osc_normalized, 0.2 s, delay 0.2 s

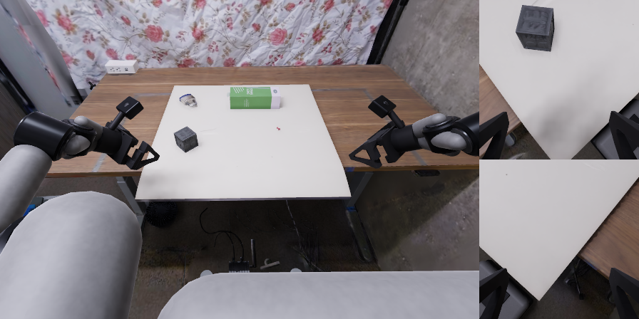R 513 -266 133, 51 43 -75, 64 -77 0, 89. L 515 307 133, 52 -42 -74, -64 -77 -1, 89. Base. Camera 62 61 557, 70 0 -72, -1 -100 0

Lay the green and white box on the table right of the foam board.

[0.000, 0.000, 0.000, 0.000, 0.000, 0.000, -0.97, 0.000, 0.000, 0.000, 0.000, 0.000, 0.000, -0.98, 0.065, -0.002, 0.000]
